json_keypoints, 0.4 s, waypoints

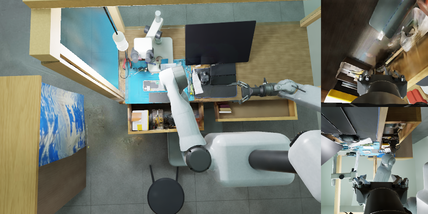R 308 -41 184, 0 99 -17, -100 0 0, 89. L 134 314 -146, -29 33 -90, -83 -56 7, 35. Camera 144 357 1164, 10 0 -100, -3 -100 0
{"right": {"points": [307.7, -159.6, 204.2, 362.1, -41.3, 183.7, 253.1, -41.4, 183.8]}, "left": {"points": [169.1, 274.7, -38.0, 111.3, 298.6, -144.1, 156.9, 329.4, -147.7]}}

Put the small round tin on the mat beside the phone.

{"right": {"points": [307.7, -159.6, 204.4, 362.2, -41.4, 183.9, 253.2, -41.4, 183.9]}, "left": {"points": [179.7, 263.9, -7.6, 124.0, 289.8, -113.5, 164.4, 317.2, -116.8]}}
